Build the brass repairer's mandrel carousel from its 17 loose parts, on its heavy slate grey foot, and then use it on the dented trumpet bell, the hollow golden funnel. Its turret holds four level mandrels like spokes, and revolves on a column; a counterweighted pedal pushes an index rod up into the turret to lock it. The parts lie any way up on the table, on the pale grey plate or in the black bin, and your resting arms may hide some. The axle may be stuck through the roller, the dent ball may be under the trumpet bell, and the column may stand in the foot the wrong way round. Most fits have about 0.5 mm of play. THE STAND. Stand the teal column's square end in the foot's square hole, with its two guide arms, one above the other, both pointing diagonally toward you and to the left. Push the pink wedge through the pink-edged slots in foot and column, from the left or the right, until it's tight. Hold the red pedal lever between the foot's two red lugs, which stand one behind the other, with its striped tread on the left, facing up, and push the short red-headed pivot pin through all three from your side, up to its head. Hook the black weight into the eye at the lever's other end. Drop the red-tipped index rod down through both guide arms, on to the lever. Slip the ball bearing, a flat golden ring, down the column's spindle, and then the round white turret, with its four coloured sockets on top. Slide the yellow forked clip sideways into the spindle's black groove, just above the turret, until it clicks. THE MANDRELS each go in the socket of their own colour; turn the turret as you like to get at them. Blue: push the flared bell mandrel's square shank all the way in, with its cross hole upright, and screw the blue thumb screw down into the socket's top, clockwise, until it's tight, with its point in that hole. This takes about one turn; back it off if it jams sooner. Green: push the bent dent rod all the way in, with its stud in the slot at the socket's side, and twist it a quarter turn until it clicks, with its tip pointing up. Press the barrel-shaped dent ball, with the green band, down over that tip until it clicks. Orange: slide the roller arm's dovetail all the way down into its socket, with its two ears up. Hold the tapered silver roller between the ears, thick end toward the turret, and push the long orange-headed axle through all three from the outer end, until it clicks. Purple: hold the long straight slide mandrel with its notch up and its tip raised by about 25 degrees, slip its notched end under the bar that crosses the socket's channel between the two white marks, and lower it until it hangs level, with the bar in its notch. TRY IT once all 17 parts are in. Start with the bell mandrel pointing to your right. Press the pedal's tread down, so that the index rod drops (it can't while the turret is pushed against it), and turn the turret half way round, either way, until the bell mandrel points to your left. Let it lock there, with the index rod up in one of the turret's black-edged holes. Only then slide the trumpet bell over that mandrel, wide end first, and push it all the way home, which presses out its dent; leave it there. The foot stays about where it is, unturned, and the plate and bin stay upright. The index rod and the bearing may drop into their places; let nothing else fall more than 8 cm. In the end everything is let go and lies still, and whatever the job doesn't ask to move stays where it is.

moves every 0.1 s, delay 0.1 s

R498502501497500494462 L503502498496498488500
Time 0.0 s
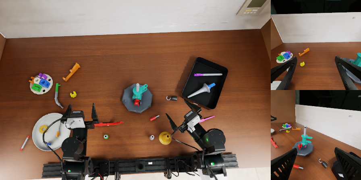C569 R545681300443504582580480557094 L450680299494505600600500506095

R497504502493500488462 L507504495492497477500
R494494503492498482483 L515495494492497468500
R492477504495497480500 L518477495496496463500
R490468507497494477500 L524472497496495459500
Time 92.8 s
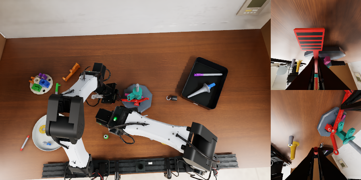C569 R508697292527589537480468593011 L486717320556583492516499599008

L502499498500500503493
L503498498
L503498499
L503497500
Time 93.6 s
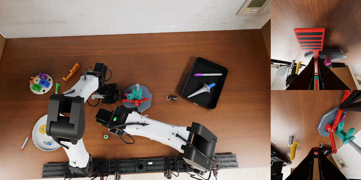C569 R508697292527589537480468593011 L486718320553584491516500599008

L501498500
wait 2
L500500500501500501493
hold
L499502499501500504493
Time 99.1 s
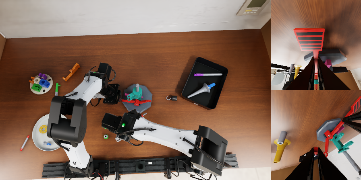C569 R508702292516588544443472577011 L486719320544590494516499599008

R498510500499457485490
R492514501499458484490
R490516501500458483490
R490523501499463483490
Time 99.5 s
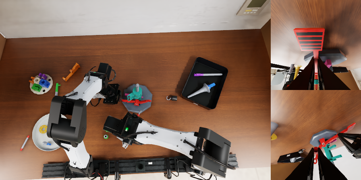C569 R503706293506587549415479548011 L486719320544590494516499599008

R494533501498467480490
R504531508497477482490
R511523515497486487490
R513512517498493492490
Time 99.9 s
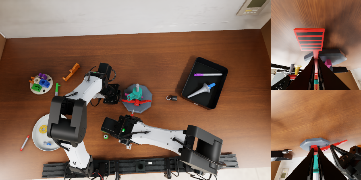C569 R498713295503587549402492520011 L486719320544590494516499599008

R514508518498497495490
R512508513498499496490
R511507510498500497490
R509507506
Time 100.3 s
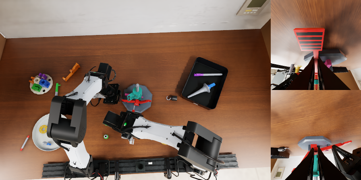C569 R500714300505587549402496517011 L486719320544590494516499599008

R507505504
R505505502
R505505502
R505505502
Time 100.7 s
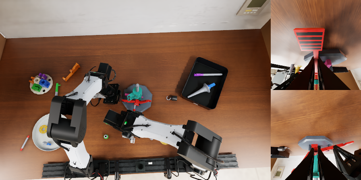C569 R500714300506587549401498516011 L486719320544590494516499599008

R505505502
R504505501
R504505499
R503504498
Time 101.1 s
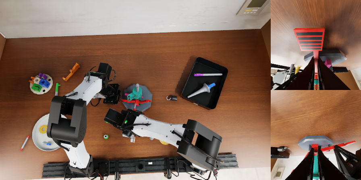C569 R501715301506587549402497517011 L486719320544590494516499599008

R503503498
R502501499
hold
hold
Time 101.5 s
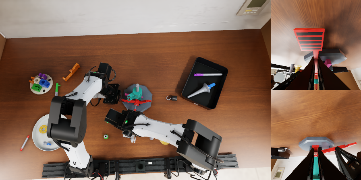C569 R501716301507588548401498517011 L486719320544590494516498599008

hold
R501501503498500500490
R502501505496500501490
R501501505497499501490
R498500502
R497499501
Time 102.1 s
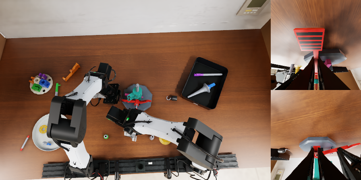C569 R502716302507589545402498518011 L486719320544590494516498599008

R498498501
R498498501
R498498501
R498498501
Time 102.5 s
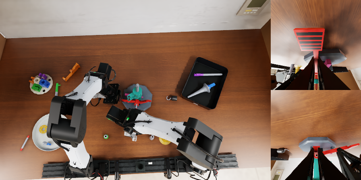C569 R502716302506589545401499517011 L486719320544590494516498599008

R498498501
R498498501
R498498501
R498498501
R498498501
R498498501
R498498501
R497497501500501501490
R496496502501501502490
R497497501
R500500500500500500490
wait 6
R500499501501501500490
R500499502502501500490
R500499503
R501499504
R501499505
R501500505
R501499506
R501499507
R501500507
R501499507
R501499507
R501499507
R501499507
R501500507
R501500507
R501499506
R501499507
R501499507
R501499507
R501499507
R501499506
R500499503
R500499500
R499499497
R500499499
R500498501
R501498501
R501498502
R501499503
R501499503
R501499505
R502499507
R502499507
R501499506
R502499506
R502499506
R501499506
R502499506
R501499506
R502499506
R502499506
R502499506
R502499506
R501499506
R502499506
R502499507
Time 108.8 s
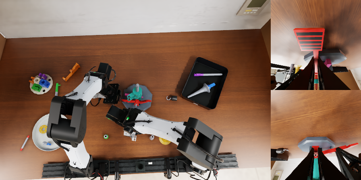C569 R502716302505589544401498516011 L486719320544590494516498599008

R502499508
R502499508
R502499508
R502499508
R502499508
R502499508
R502499508
R502499508
R502499508
R502499508
R502499508
R502499508
R502499508
R502499508
R501499504504501499490
R501499501504500499490
R501499500504500499490
R501499501504501499490
R501500502504502499490
R501500504503502499490
R501500505503503499490
R501499506502502500490
R500498506
R501498506502501500490
R501498506502500500490
R501497505
R502498505503499499490
R501498505503500499490
R501499505503501499490
R501499505503501499490
R501499505503501499490
R501499505503501499490
R501499505503501499490
R501499505503501499490
R501499505503501499490
R501499505503501499490
R501499505503501499490
R501498505503501499490
R501499505503501499490
R501499505503501499490
R501499505503501499490
R501499505503501499490
R500499502502500500490
R500499499501500500490
R500499497
R500500497
R500500498
R500499498
R500500498
R500500498
R500500498
R500500498
R500500498
R500500498
R500500498
R500500498
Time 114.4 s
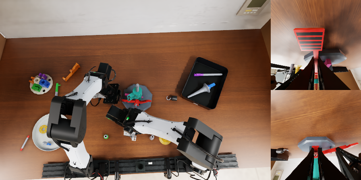C569 R502716302505589545401497517011 L486719320544590494516498599008

R501501498
R501501497
R500501497
R500501498496500501490
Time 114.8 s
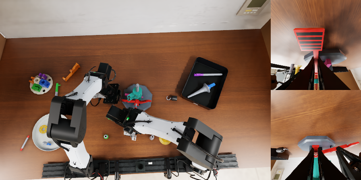C569 R502716303506588546401498517011 L486719320544590494516498599008

R500500499495500501490
R499500498495499501490
R498500498496499501490
R498500498496499501490
R498500498496499501490
R498500498496499501490
R497499499497500501490
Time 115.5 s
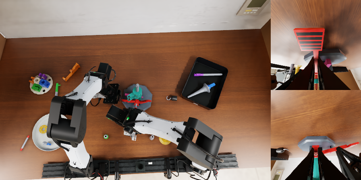C569 R502716303506589546401498517011 L486719320544590494516498599008

R497499499
R497500499
R498500500
hold
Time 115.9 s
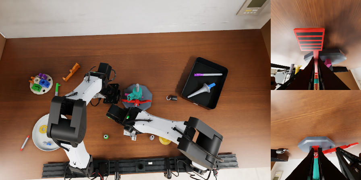C569 R501716302505590543402497517011 L486719320544590494516498599008

R500500501
R501500503
R501500504
R502500504
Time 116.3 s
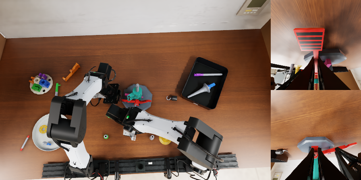C569 R501716302504591542401497517011 L486719320544590494516498599008

R502500505
R503500506
R503500507
R503500507
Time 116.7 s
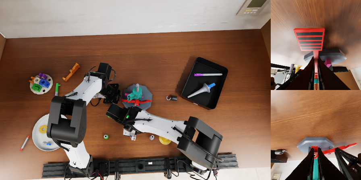C569 R501716302504591541401497516011 L486719320544590494516498599008

R503499507
R503499507
R503499507503501499490
R503499507503501499490
R503499507503501499490
R503499507503501499490
R503499506
R503498506
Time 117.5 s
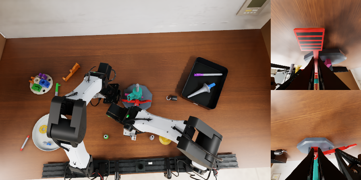C569 R501717302504591540401497515011 L486719320544590494516498599008

R503499506
R503499506
R503499506
R503498506
R503498506
R503499506
R503498502
R502498499
R502497498
R503497499
R504497501
R504497502
R504497502
R504497503
R504497503
R504498505
R504498506
R504498506
R504498506
R504498506
R504498506
R504498506
R504498506
R504498506
R504498506
R504498506
R504498506
R504498506
R504498506
R504498506
R503497502
R503497499
R503497498
R504497499503501499490
R505496501503501499490
R505496502503501499490
R506496502
R505496503503501499490
R505497503503501499490
R505497505
R504498506
R504497506
R504497506
R504497506503501499490
R504497506503501499490
R504497506503501499490
R504497506503502499490
R504497506503502500490
R504497506503502500490
R504497506503502499490
R504497506503501499490
R504497506503502499490
R504497506503502499490
R504497506503502499490
R504498506503502499490
R504498507503502499490
R504498507503502499490
R504498507503502499490
R504498507503502499490
R504498507503502499490
R504498507503502499490
R504498507503502499490
R504498507503502499490
R504498507503502499490
R504498507503502499490
R504498507503501499490
R504498507503501499490
R504498507503502499490
R504498507503502499490
R503498504502501499490
R501499502
R500499499501500500490
R499499497
R498499496
R498499496
R498499497
R499499497
R499499497
R499499497
R499499497
R499499497
R499500497
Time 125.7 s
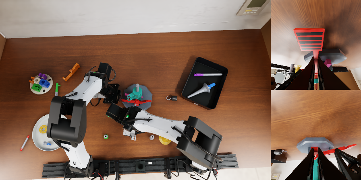C569 R501716302504591541401497515011 L486719320544590494516498599008

R499500497
R499500497
R500500498
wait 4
R502499499501500500490
R504499500504501500490
R504499500504501500490
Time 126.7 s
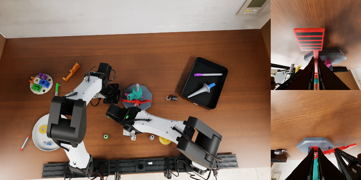C569 R501716302504591542401497516011 L486719320544590494516498599008

R505498500503501499490
R504497500
R504497500
R504497500
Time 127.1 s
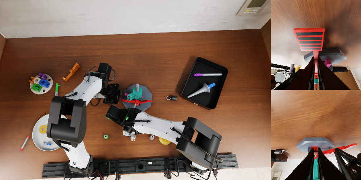C569 R500717302504590544401497516011 L486719320544590494516498599008

R504497500
R504497500
R504498500
R502498500
hold
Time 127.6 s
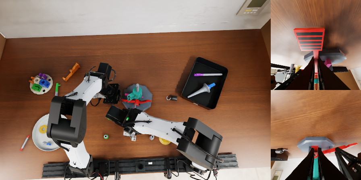C569 R501716302505589545401497516011 L486719320544590494516498599008

hold
R498501498
R498501498
R498501498
R498501498
R498501498
R499501498
R499501498
R498501497
R498501496
